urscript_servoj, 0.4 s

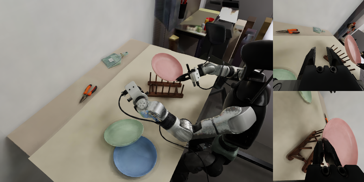R joints -23 -54 19 -45 -7 39 31, 313 -78 145, 75 53 -40, 57 -21 79, 3. L joints -59 35 13 22 -31 63 -36, 440 151 188, 74 -62 -27, -47 -76 45, 26. Camera 93 643 753, 40 -60 -69, -83 -56 0
servoj([-0.4029, -0.9493, 0.3343, -0.7776, -0.1152, 0.6735, 0.5451]) # right
rq_move(245) # right
servoj([-1.0313, 0.6129, 0.2313, 0.3911, -0.5469, 1.0951, -0.6335]) # left
rq_move(175) # left

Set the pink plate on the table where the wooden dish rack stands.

servoj([-0.9093, -0.5790, 0.8403, -0.4615, -0.3044, 0.8905, 0.5331]) # right
rq_move(255) # right
servoj([-1.0458, 0.6181, 0.2238, 0.3966, -0.5424, 1.0842, -0.6410]) # left
rq_move(176) # left
